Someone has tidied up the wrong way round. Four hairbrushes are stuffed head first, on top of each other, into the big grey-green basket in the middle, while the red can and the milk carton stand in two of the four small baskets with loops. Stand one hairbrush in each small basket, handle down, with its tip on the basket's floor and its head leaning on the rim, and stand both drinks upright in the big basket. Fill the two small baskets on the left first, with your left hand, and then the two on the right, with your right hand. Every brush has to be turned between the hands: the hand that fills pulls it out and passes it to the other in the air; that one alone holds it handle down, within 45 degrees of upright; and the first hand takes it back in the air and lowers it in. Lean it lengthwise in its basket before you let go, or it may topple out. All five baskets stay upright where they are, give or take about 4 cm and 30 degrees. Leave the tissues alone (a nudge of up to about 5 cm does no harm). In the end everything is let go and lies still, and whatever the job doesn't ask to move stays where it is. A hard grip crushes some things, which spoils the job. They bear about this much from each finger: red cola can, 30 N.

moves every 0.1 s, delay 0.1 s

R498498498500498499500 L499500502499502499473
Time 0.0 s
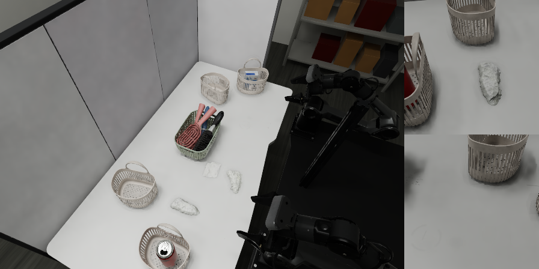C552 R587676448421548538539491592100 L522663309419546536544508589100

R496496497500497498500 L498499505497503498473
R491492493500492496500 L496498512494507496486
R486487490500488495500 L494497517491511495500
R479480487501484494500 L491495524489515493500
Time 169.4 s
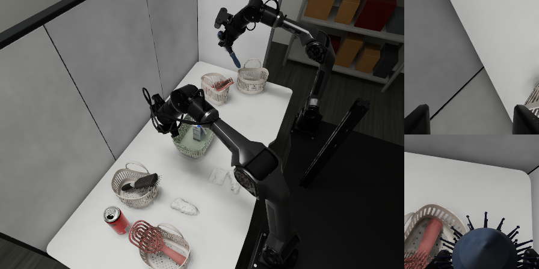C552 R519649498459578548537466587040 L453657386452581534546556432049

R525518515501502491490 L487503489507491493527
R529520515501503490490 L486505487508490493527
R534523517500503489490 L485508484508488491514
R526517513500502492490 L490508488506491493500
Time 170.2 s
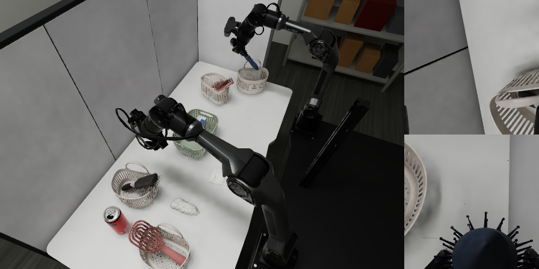C552 R537662506478585548537461585040 L442660373455583533568556452075

R516509506501500495490 L487520474508485488500
R512506504501500496490 L492518481507488489500
R508504503 L491519477508486489500
R504501502 L490520474509485487500
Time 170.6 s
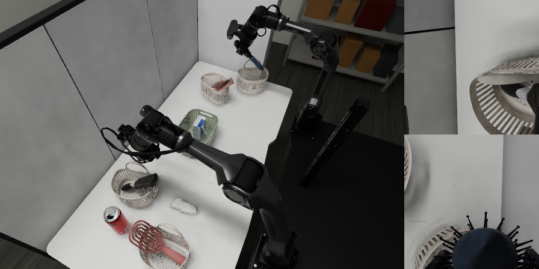C552 R540664507482586548536460584040 L438665364458585532578552466075

R504501502 L494517482508488490500
R503501502 L492516477508486489500
R503501501 L492518473509484488500
R502500501 L492520469511482487500
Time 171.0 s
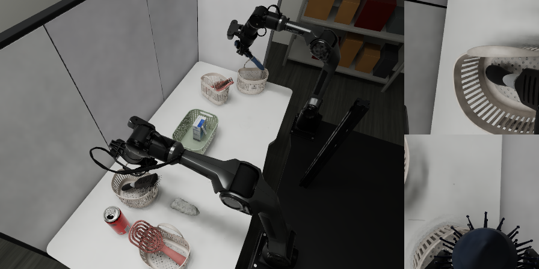C552 R540664507483586548536460584040 L434669355461586533587547482075

L492521464512480486500
L492521465513480486500
L493519466513480487500
L494518466513480487500
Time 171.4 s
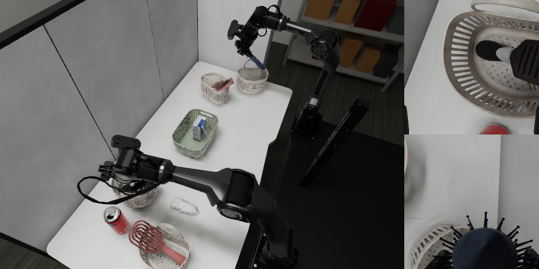C552 R541664507483586549535459584040 L431674343464587534593537503075

L495517466513479488500
L496516466514479488500
L496515467514479488500
L498511480511486492500
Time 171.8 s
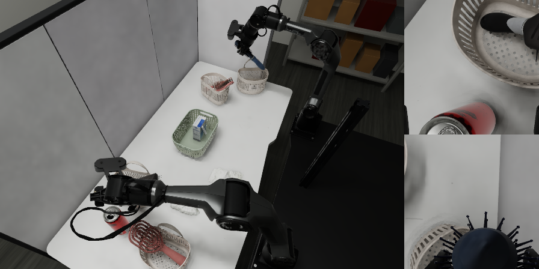C552 R541664507483585549535459584040 L428678328465586537592524531075

L499510483510487493500
L500510483510488493500
L499509484510488493500
L499507488508490495500
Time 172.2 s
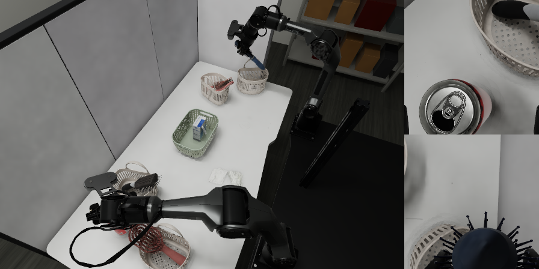C552 R541664507483585549535459584040 L427680321465585539588516544075

L501507491507492495500
L501506493506492495500
L500506493506493495500
L501506493506493496500
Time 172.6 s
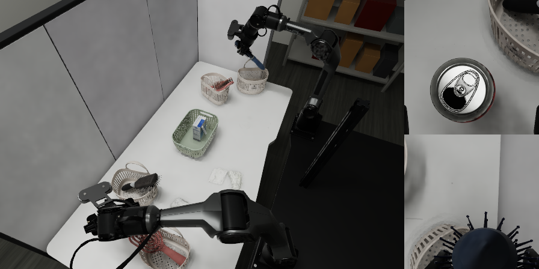C552 R541664507483585549535459584040 L426681317464584540585511552075

L501506494506494496500
L502505498505495496500
L501504498505495497500
L501505498505495496500
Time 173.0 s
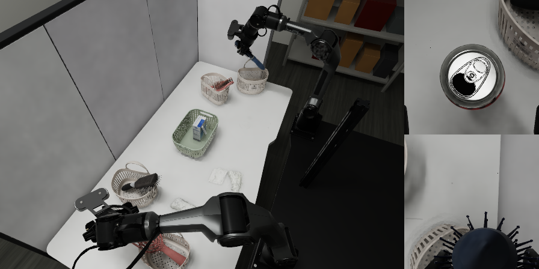C552 R541664507483585549535459584040 L426682314464584541583508555075

L501505498505495496500
L501504500505496497500
L502503502504498497500
L502503503503498498500
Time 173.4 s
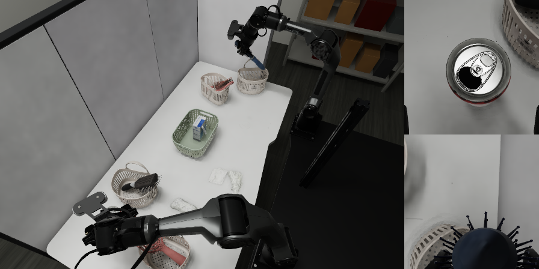C552 R541664507483585549535459584040 L426682313464584541581506558075

L503504504503499498500
L502503504503499498500
L502502504503499498500
L501502503
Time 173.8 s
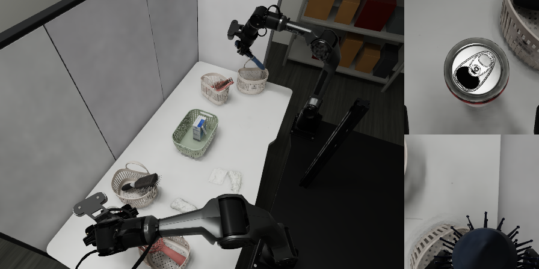C552 R541664507483585549535459584040 L426683313464583542581505558075

L501502502
L502502501
L501502500
hold
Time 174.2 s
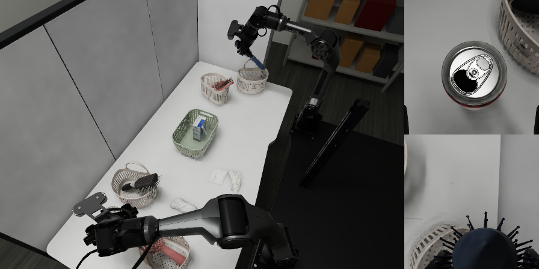C552 R541664507483585549535459584040 L426683314465583543580504559075

hold
hold
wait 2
R501506500
R501512500
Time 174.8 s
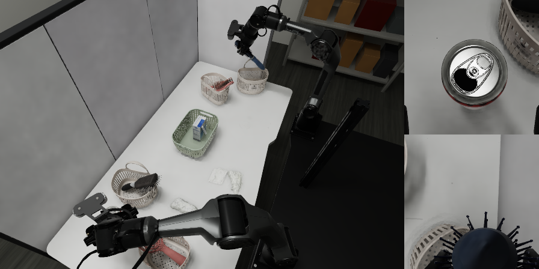C552 R541664507483585549535459584040 L426683313465583543580503559075

R502525501500501500490
R502536502500503501490
R502529502500503501490
R502530503500503501490
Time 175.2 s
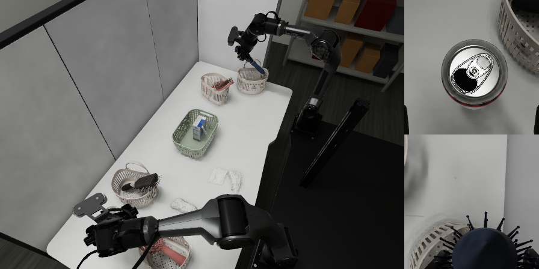C552 R542674507484586549535459584040 L426683313465583543580503559075

R502533503500503502490
R502533503
R501533502
R500529502
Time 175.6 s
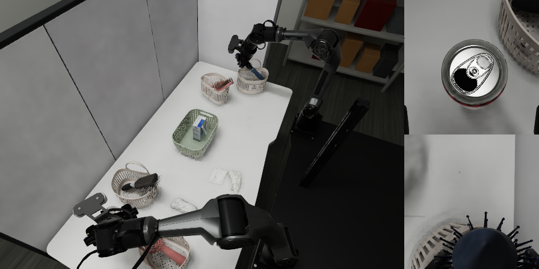C552 R543683508483585550537459583040 L426683313465583543580503559075

R500528502
R500524502500502499490
R501521501
R501518500
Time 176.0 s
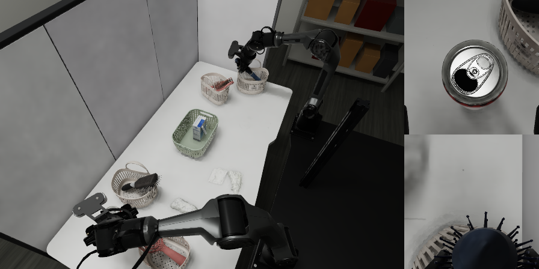C552 R544689508484585551538458582040 L426683313465583543580504559075

R500517499
R499516499
R499516499
R499516499
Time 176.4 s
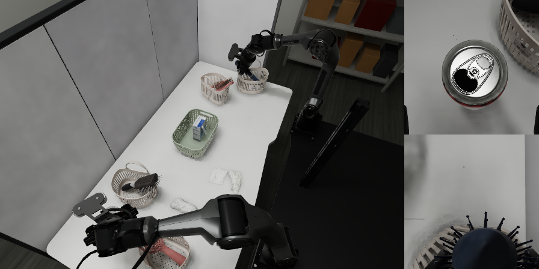C552 R544692508484584551539458582040 L426683313465583543580504559075

R500516499
R500513499
R500510499
R500508499498501499524
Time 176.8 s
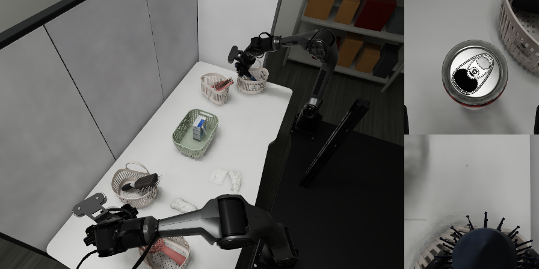C552 R544694508484584551539458582040 L426683313465583543580504559075

R500507499498501499524
R500507499498501499520
R500504499
hold
